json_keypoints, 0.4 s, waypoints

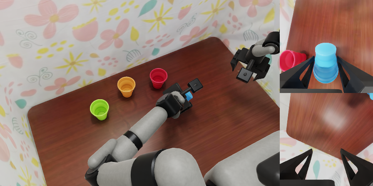R 317 -349 191, -2 0 -100, 87 49 -2, 82. L 374 -113 90, 21 -54 -81, -98 -7 -21, 64. Camera 24 261 969, 45 -23 -87, -46 -89 0
{"right": {"points": [319.6, -348.4, 310.7, 272.7, -373.9, 191.8, 361.2, -324.1, 189.6]}, "left": {"points": [348.0, -47.4, 187.1, 332.7, -115.5, 80.8, 414.8, -109.8, 98.6]}}

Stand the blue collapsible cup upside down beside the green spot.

{"right": {"points": [319.6, -348.4, 310.7, 272.8, -373.8, 191.8, 361.1, -324.1, 189.6]}, "left": {"points": [316.0, -75.7, 146.1, 298.4, -186.4, 88.3, 375.2, -175.3, 96.1]}}
